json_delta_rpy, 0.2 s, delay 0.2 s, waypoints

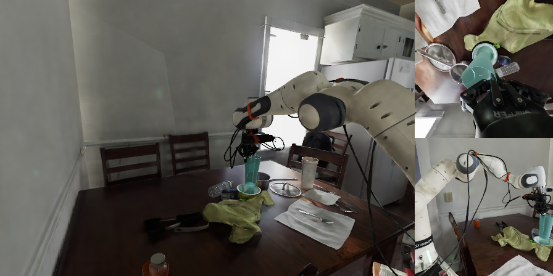R 673 -422 235, 11 -14 -99, 56 82 -5, 6. Camera 200 552 586, 59 -78 -21, -79 -61 3

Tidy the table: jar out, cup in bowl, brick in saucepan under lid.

{"arm": {"position": {"x": 3.0, "y": -3.6, "z": 5.3}, "rotation": {"roll": -0.8, "pitch": 0.3, "yaw": 0.3}, "grip": 0.00}}
